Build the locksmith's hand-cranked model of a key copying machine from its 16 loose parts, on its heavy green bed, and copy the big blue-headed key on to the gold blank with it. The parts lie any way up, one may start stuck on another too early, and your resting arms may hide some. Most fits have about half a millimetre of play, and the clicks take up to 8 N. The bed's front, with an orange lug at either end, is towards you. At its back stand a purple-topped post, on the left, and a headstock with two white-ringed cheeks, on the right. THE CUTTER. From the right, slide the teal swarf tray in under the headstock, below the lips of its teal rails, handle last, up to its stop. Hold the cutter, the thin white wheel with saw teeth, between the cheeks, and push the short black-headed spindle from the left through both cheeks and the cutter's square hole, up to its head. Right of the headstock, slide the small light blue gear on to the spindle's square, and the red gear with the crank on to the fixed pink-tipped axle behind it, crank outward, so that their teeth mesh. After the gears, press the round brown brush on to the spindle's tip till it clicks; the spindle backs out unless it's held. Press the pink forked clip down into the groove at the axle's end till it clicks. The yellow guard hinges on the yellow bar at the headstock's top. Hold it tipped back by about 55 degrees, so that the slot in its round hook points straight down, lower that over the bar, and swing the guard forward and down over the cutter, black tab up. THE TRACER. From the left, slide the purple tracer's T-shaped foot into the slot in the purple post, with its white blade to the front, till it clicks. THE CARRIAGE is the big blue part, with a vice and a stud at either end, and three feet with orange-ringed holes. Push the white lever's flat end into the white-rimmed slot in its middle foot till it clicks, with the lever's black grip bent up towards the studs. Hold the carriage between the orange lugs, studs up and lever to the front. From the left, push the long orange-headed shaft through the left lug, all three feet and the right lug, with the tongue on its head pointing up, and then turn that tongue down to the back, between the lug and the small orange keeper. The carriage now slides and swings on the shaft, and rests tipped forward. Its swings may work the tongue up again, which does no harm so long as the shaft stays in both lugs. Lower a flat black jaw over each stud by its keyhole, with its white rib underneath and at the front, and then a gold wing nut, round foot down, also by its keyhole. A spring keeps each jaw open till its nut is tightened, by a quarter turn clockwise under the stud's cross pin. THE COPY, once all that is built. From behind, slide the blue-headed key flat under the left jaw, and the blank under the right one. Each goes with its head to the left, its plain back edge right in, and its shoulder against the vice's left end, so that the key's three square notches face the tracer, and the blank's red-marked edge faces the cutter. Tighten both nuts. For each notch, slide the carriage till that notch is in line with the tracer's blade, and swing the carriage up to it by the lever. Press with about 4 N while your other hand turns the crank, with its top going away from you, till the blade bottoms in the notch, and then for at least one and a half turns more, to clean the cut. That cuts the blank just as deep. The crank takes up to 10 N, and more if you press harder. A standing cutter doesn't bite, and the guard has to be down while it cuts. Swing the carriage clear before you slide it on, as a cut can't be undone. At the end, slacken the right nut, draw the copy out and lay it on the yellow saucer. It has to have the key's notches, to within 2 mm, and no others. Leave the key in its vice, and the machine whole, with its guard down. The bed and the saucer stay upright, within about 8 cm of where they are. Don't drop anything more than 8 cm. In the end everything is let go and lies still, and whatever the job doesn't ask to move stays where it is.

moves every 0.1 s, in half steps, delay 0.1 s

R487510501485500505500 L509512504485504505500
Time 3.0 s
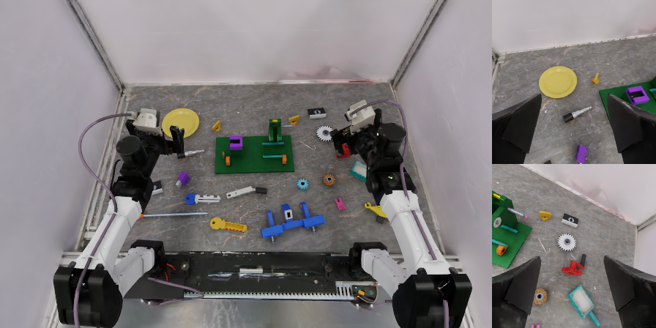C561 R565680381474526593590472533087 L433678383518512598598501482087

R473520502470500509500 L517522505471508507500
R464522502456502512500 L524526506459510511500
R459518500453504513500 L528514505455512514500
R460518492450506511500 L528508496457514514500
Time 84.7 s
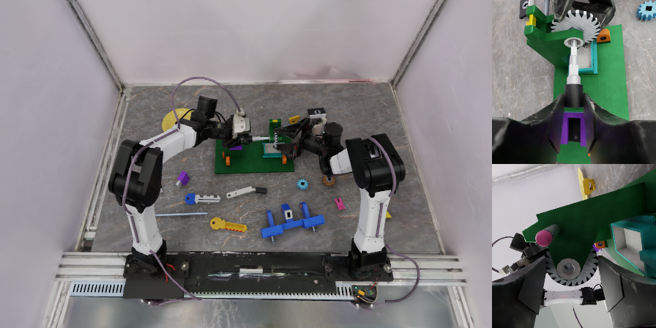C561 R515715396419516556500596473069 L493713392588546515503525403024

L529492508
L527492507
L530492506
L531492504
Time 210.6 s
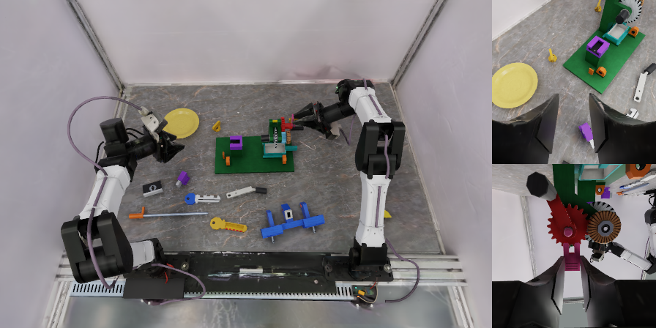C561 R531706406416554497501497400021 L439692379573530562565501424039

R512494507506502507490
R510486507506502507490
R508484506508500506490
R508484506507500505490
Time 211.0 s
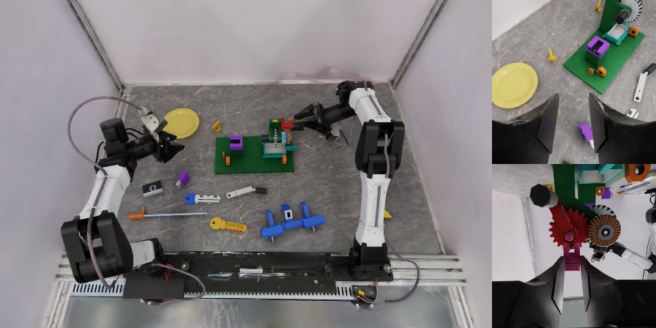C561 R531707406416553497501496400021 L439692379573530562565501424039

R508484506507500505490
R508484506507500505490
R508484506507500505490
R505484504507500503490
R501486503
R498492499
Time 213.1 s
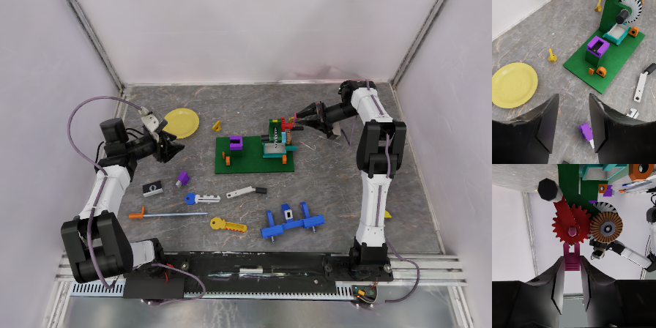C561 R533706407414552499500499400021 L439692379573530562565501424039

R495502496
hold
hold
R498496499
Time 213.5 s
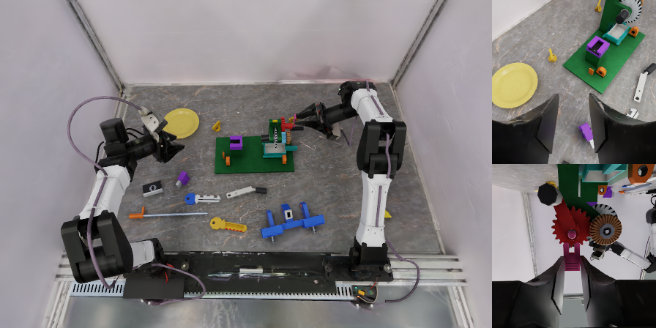C561 R533707407414552499500499400021 L439692379573530562565501424039

R499496497
R499496497
hold
hold
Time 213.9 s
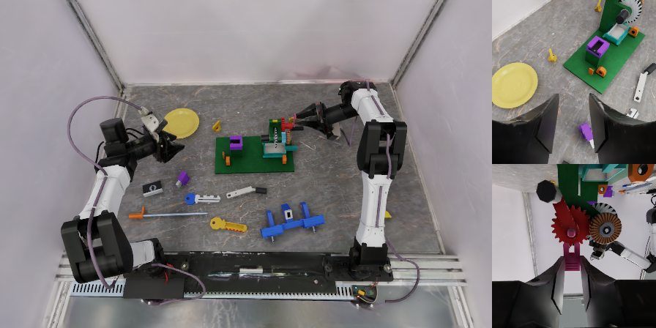C561 R533706406414552500500499400021 L439692379573530562565501424039

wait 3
R498504499
R498504499498498499490
R498508499
R497508501
R499510502
R500512500
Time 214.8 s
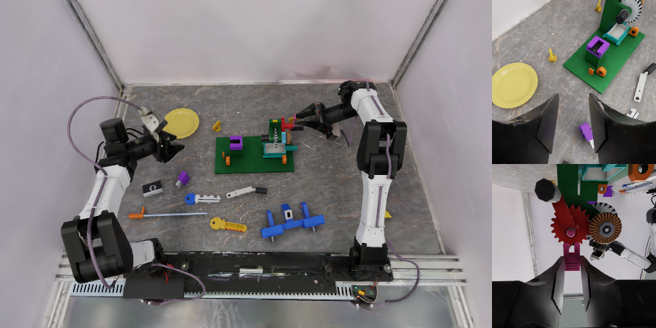C561 R532706406414552500500499400021 L439692379573530562565501424039

R502514501
R501518503
R502520501
R502522501
R501524503
R501526503
R497526501
R496526500
R494528499
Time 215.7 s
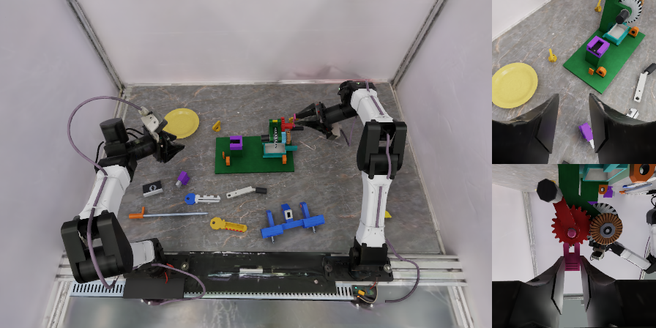C561 R532707406414552500500500400021 L439692379573530562565501424039

R494524499
R499522502
R507522503496502500490
R510522502
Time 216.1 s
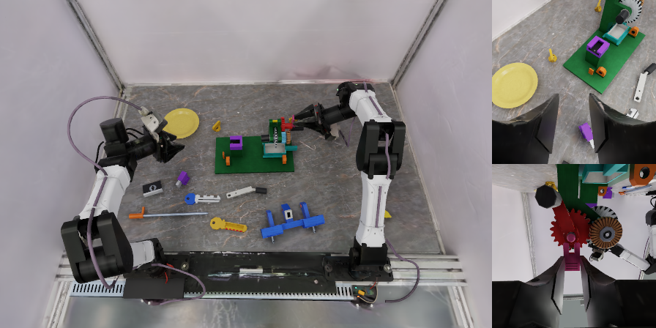C561 R531708406414552499501500400021 L439692379573530562565501424039

R512524503
R508524501
R506524501
R506524501
R506524501
R506524501
R506522501
R506522501
R506522501
R506520501
R504520500
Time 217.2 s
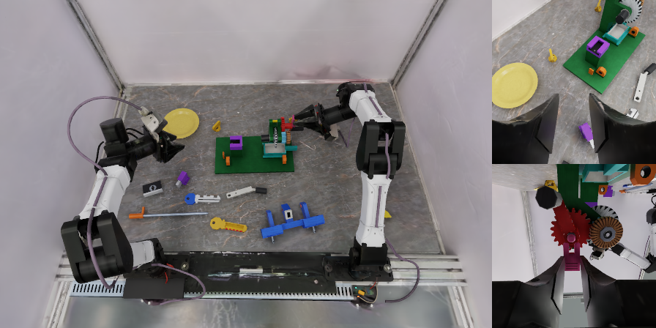C561 R531708406413550499500500400021 L439692379573530562565501424039

R504520500498500495490
R504520500499500493490
R505518498499500491490
R504518500499500493490
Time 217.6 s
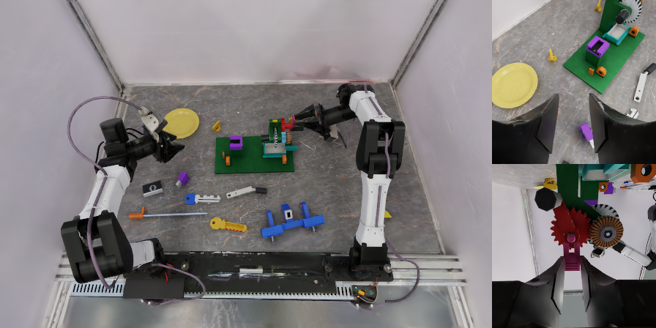C561 R531708406412548499500499400021 L439692379573530562565501424039

R503516499499500493490
R503516499499500493490
R503516499499500493490
R503514497499500493490
R503516497499500493490
R503514497497500492490
R503514497497500492490
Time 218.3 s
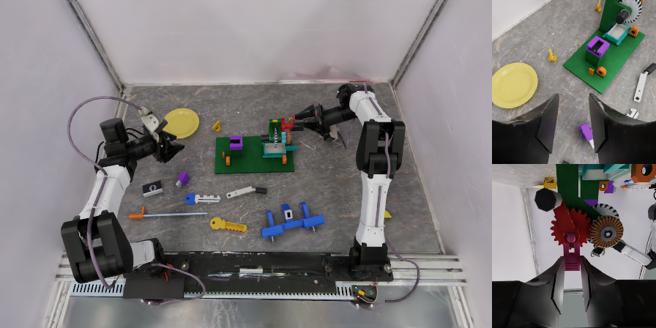C561 R531708406412548499500499400021 L439692379573530562565501424039

R503516497498500490490
R503514499499500491490
R503516499499500491490
R503504497498500490490
R504492495497500492490
R506480496497500492490
R507468499499500491490
R505468498499500491490
R503470497
R501468498
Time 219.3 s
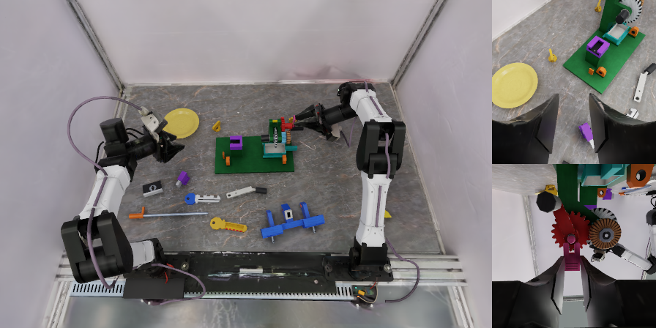C561 R532709406415553499500498400021 L439692379573530562565501424039

R496462498501500507490
R496460498501500507490
R496460498501500509490
R494460498501500509490
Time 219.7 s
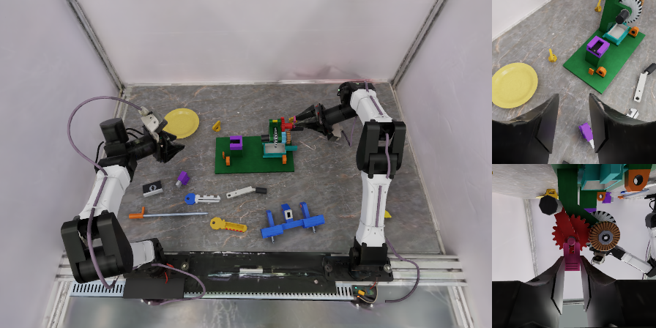C561 R533709406417555499500498400021 L439692379573530562565501424039

R494464498501500509490
R495470502505500509490
R496472505505500509490
R496476505507500509490
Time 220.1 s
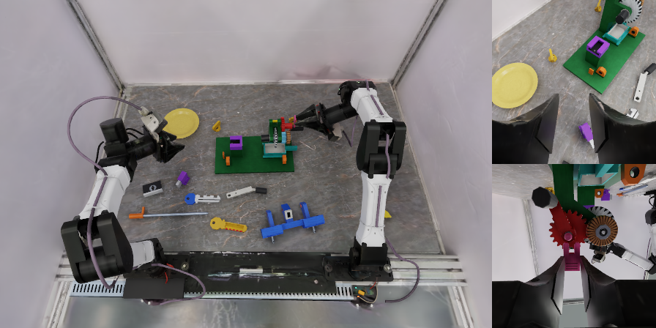C561 R533708406416555497500495400021 L439692379573530562565501424039

R496480505506500507490
R497488501
R499492502
R499496502
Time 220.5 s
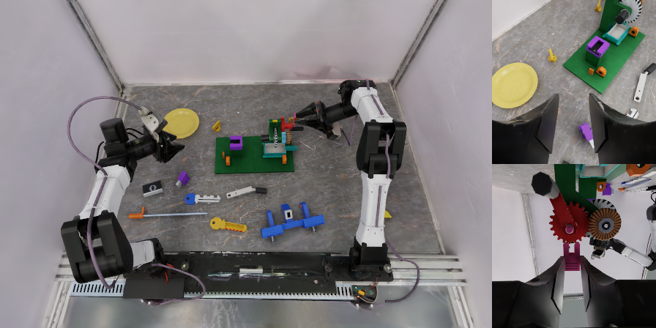C561 R532705406415552498500497400021 L439692379573530562565501424039

hold
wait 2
R501500503
R503504503504500500490
R501504503
